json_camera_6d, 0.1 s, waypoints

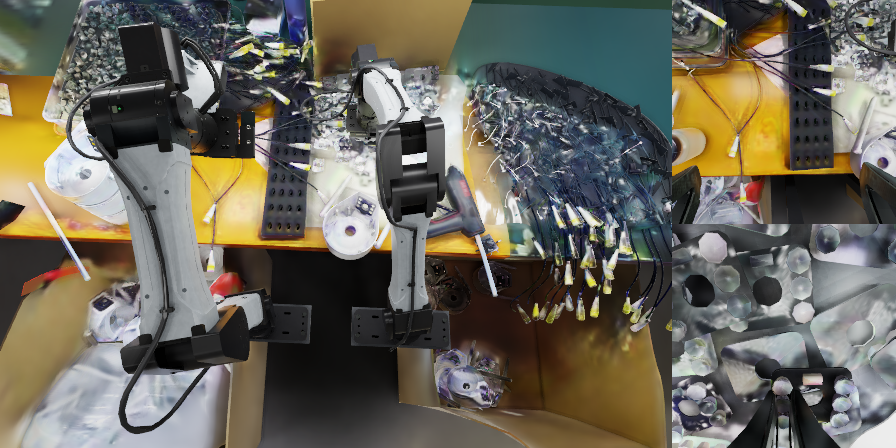R 77 -219 918, 2 23 97, 100 4 -3, 10. L -189 -140 596, 2 -15 99, 100 3 -2, 98. Camera 829, 0 -31 -95
{"right": {"position": [0.077, -0.219, 0.918], "rotation": [0.051, -0.973, 0.225, 0.998, 0.045, -0.032], "gripper": 0.010}, "left": {"position": [-0.189, -0.140, 0.596], "rotation": [0.030, -0.988, -0.151, 0.999, 0.033, -0.019], "gripper": 0.098}}

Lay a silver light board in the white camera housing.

{"right": {"position": [0.075, -0.217, 0.918], "rotation": [0.039, -0.969, 0.243, 0.999, 0.036, -0.018], "gripper": 0.001}, "left": {"position": [-0.189, -0.140, 0.596], "rotation": [0.030, -0.988, -0.151, 0.999, 0.033, -0.019], "gripper": 0.098}}
